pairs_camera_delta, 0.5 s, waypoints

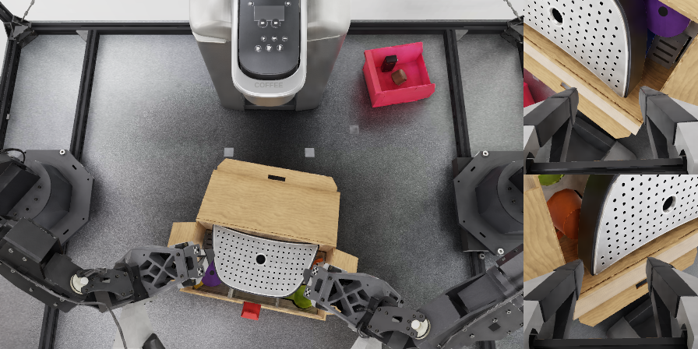R 94 167 646, -45 -8 89, -82 -36 -45, 44. L -104 136 659, 58 -1 82, -79 24 56, 44. Camera 815, -2 -27 -96

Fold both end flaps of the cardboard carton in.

R: position x=+49 y=+8 z=+7 rotation rx=-9.3 ry=-9.3 rz=+15.9 grip=-30 | L: position x=-39 y=-10 z=+13 rotation rx=-8.4 ry=+3.3 rz=-19.0 grip=-22
